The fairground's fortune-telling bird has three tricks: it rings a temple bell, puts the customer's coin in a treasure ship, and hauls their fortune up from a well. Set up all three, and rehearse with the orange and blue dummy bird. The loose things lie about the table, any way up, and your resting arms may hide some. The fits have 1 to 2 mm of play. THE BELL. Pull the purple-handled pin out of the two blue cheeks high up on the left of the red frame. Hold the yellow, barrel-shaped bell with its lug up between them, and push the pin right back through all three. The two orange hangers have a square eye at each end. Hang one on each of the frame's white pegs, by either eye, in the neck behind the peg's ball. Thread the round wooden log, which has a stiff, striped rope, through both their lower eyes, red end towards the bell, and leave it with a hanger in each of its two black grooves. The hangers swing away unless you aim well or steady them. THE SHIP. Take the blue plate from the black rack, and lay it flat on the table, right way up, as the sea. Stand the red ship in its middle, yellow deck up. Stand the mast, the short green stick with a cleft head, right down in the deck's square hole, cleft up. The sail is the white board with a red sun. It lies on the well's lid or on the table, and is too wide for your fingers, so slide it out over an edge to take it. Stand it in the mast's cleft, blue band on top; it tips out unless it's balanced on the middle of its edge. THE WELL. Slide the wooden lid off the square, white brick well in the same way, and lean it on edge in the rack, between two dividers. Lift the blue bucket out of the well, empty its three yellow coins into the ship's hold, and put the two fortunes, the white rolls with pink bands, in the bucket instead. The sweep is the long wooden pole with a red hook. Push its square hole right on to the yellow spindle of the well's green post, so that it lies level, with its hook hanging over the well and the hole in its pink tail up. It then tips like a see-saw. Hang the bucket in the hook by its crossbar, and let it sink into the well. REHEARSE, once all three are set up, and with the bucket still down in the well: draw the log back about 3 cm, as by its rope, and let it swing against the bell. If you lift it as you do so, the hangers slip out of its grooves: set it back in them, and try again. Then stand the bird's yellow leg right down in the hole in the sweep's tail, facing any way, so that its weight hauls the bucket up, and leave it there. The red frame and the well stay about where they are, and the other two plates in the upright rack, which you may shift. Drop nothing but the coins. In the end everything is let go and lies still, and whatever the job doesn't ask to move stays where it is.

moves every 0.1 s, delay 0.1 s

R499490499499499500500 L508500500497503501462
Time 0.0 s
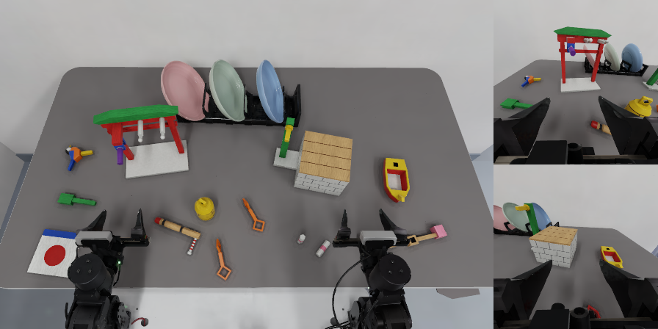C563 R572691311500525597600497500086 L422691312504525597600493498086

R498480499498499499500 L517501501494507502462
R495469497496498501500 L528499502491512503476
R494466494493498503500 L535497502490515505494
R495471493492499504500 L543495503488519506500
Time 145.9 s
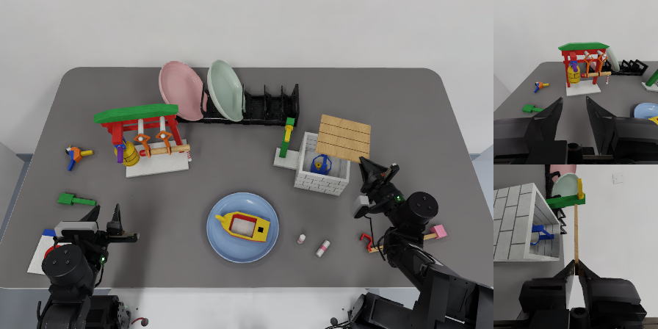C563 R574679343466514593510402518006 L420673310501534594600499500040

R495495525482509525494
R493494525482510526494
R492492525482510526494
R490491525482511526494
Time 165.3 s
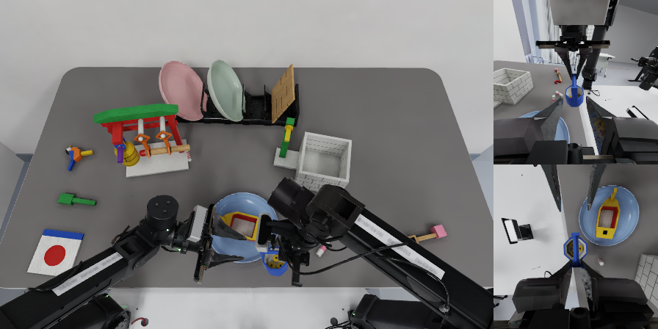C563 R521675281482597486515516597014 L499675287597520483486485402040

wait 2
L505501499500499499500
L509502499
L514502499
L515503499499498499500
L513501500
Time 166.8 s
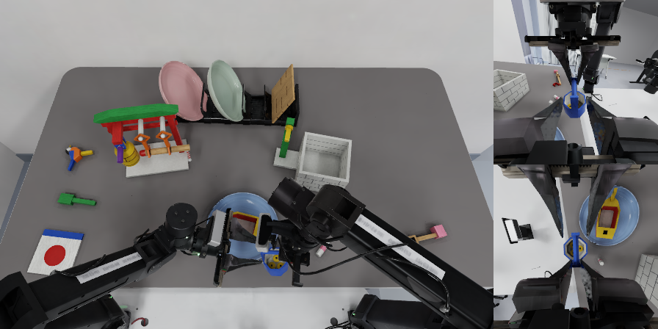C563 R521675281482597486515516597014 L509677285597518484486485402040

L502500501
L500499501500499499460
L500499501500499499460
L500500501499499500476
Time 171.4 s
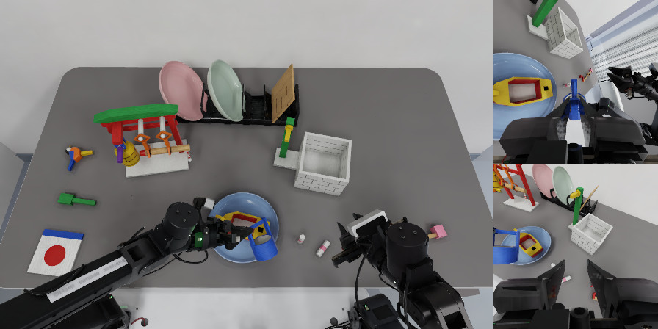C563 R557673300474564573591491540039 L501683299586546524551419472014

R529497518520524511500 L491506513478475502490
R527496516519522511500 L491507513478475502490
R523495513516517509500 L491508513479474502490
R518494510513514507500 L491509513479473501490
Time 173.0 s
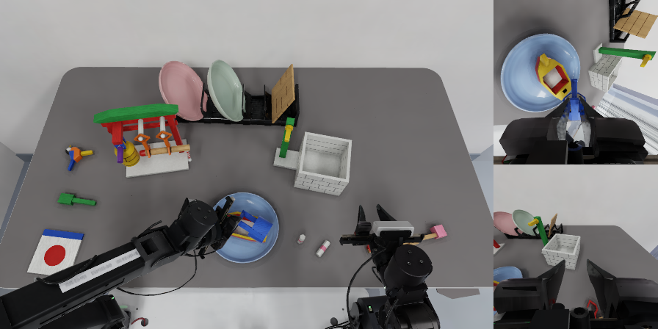C563 R570674308496535593600503503039 L494693306560568542541428556014

L499500502
hold
hold
hold
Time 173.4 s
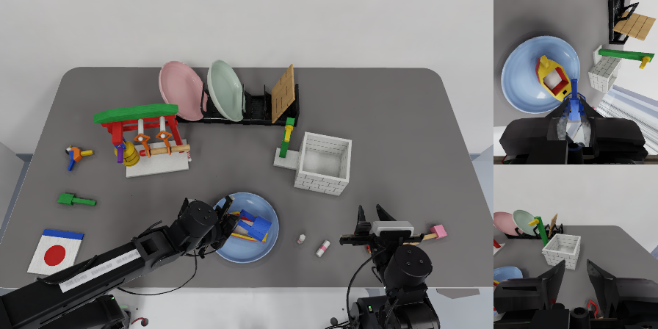C563 R570674308496535594600503503039 L494693306559568543541428556014

hold
L499500501500500499490
L499501501499500498490
L499502500498500496490
L499502501497500494490
L499502501496500492490
L500502501495500491490
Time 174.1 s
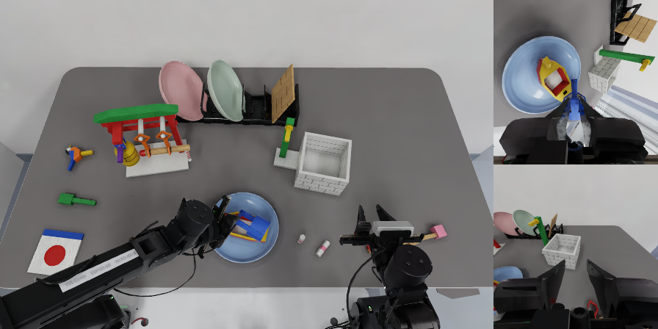C563 R570674308496535594600503503039 L493694307562566542537428558014

L500502501495501490490
L500502500495501490490
L500502500495501490490
L500501500495501490490
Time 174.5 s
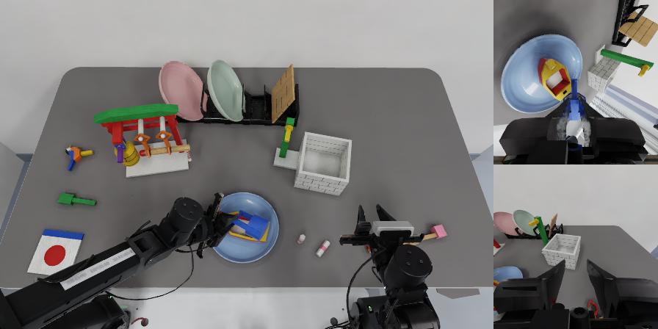C563 R570674308496535594600503503039 L492696307569561539529428563014

L500501501495501490490
L500502501495501490490
L500502500495501490490
L499501500495501490490
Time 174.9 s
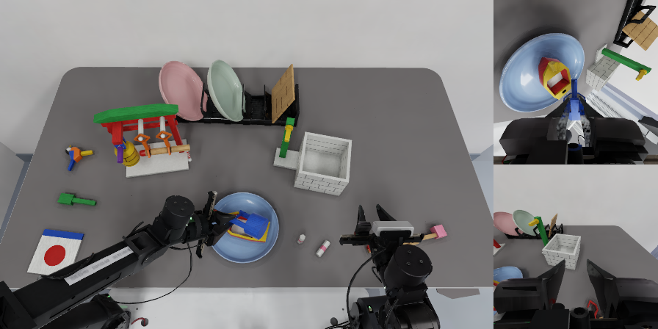C563 R570674308496535594600503503039 L491698308575555535520429568014

L500501500495502489490
L500502501494502488490
L500501500494501488490
L499500500494501488490
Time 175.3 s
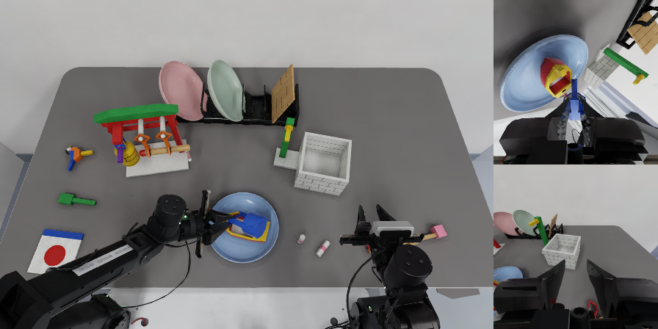C563 R570674308496535594600503503039 L491700308582548531512433573014

L499500500494501487490
L499501500494502487490
L500500499495502488490
L499499499495502488490
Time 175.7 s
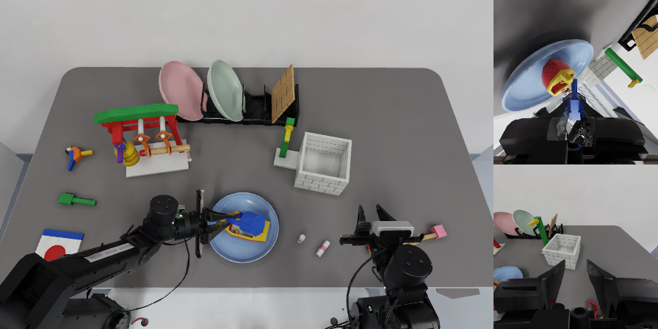C563 R570674308496535594600503503039 L490702309588538528502438578014

L499499499496502490490
L499499499497501492490
L500498498498501494490
L500498498499501496490
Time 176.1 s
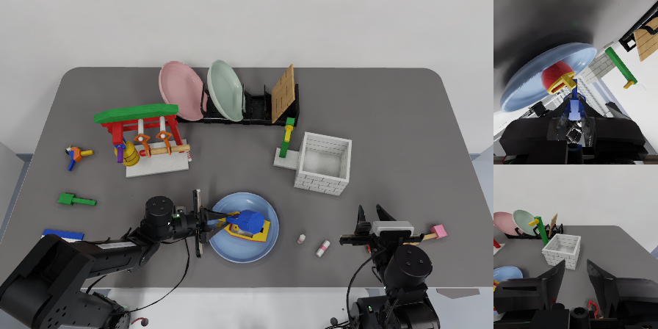C563 R570674308496535594600503503039 L489703310592530527495442581014

L500498497499502498490
L500499497
L500500497
L500500497
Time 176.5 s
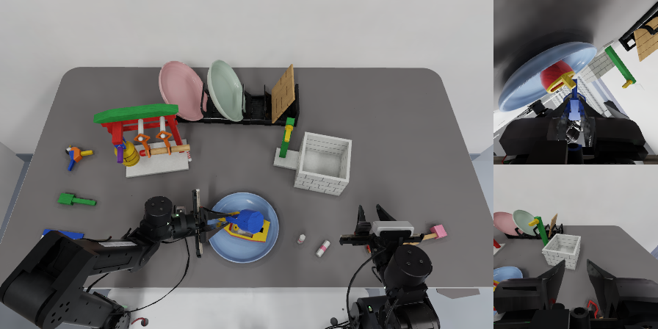C563 R570674308496535594600503503039 L489703310592529526495443582014

L500500498
hold
hold
hold
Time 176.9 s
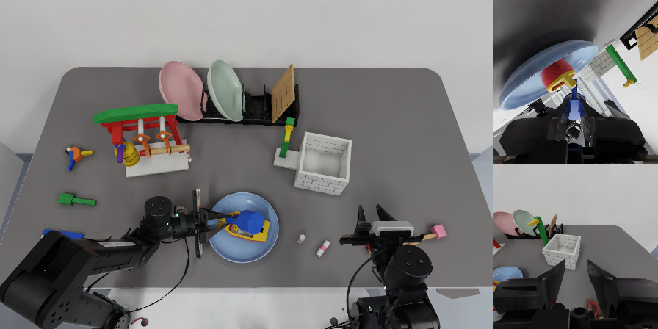C563 R570674308496535594600503503039 L489703309593528525495443582014

R497501499498497496500 L506495503505501500490
R495503498496494493500 L512490508510502501490
R492506495492490487500 L523481515519504502490
R489509493490486483500 L530477518524505504490
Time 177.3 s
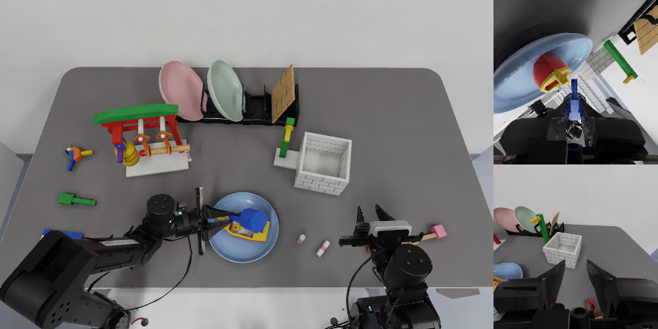C563 R569674308494538592600497507039 L493700311593526525497436577014

R487511492488483480500 L536476518529506506490
R486512491487481478500 L538477518531506507490
R485512490488479477500 L539482515531506508490
R486513489488479477500 L539486513531507509490
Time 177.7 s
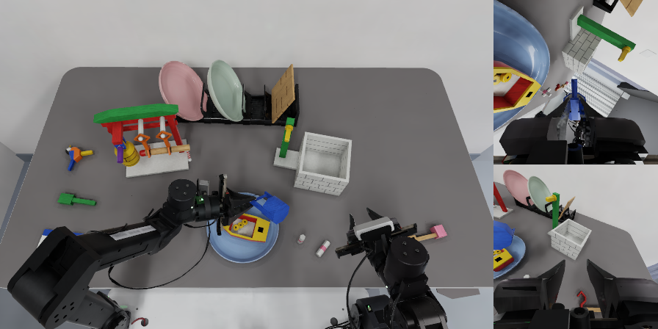C563 R565678305487552584592475529039 L507690319594523525508413549014

R488514489488478477500 L539491511531507511490
R490514489489479477500 L538493510532507512490
R489514489489478478500 L537493509532508511490
R490514489489478478500 L536491509532508510490
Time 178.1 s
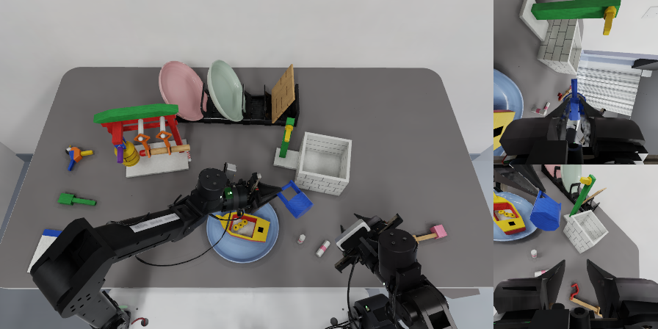C563 R560682301483567572570457557039 L522685323593526525524404512014

R491514489489478479500 L534489508532508508490
R492514489489478479500 L533489507533508507490
R492514488489477479500 L529490507531508505490
R492514488489477479500 L526492506530507503490
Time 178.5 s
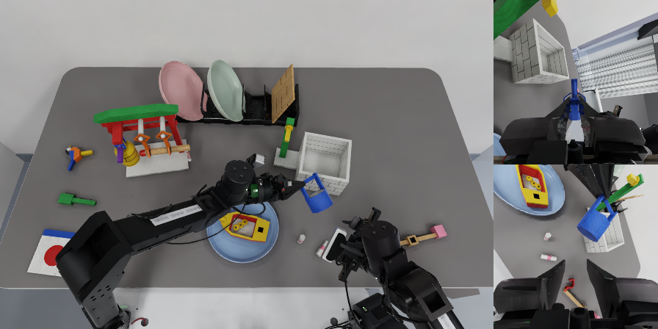C563 R556687297484580558538451578039 L535680326594526524532410471014

R492515488489477479500 L520495505524506502490
R492515488489477480500 L516495504519504501490
R493514489489477480500 L509496504511502500490
R494513489489477481500 L504497502505500499490
